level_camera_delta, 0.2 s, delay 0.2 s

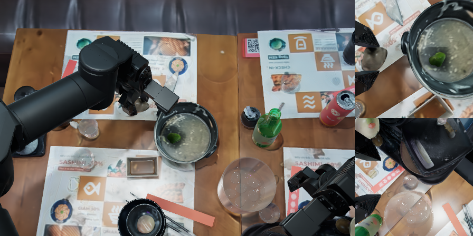R 272 832 118, 1 100 0, -66 0 75, 59. L -106 971 386, 0 100 -1, -60 -1 -80, 43. Camera 1057, 0 94 34, 100 0 0

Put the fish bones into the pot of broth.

R500500500500500500501 L595462449501501499457
